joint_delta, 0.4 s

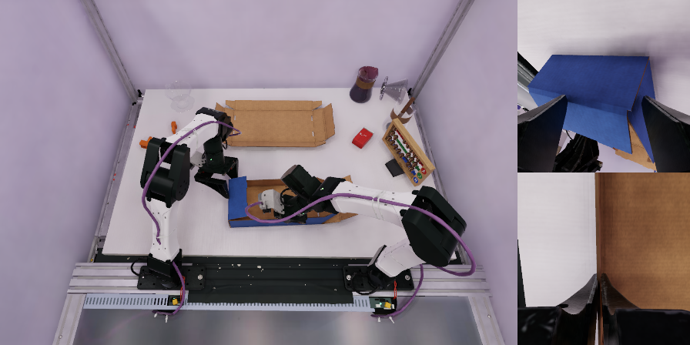R joints 51 85 48 -25 -20 -36, 166 -37 50, -2 56 -83, 100 4 1, 3. L joints -20 120 94 -85 10 -91, 276 143 63, -39 -2 -92, 88 -29 -37, 79. Camera -179 25 966, 49 2 -87, 1 -100 -2

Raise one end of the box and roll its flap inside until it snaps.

R500505500517517508497 L464463467533520357499
